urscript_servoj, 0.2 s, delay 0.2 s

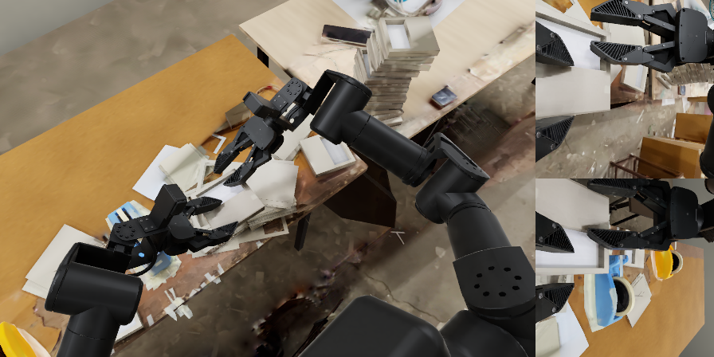R joints -49 -42 34 -85 -22 26 77, 540 -112 162, 3 84 -54, 100 -3 0, 36. L joints -57 35 -53 -105 35 45 -51, 455 -61 158, -3 -84 -55, -100 2 1, 59. Camera 127 78 948, 38 -29 -88, -61 -79 0
servoj([-0.8523, -0.7365, 0.5955, -1.4895, -0.3923, 0.4530, 1.3495]) # right
rq_move(170) # right
servoj([-0.9938, 0.6037, -0.9226, -1.8412, 0.6125, 0.7824, -0.8981]) # left
rq_move(116) # left

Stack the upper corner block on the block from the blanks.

servoj([-0.8686, -0.7682, 0.5793, -1.5042, -0.4045, 0.4771, 1.3797]) # right
rq_move(165) # right
rq_move(212) # left
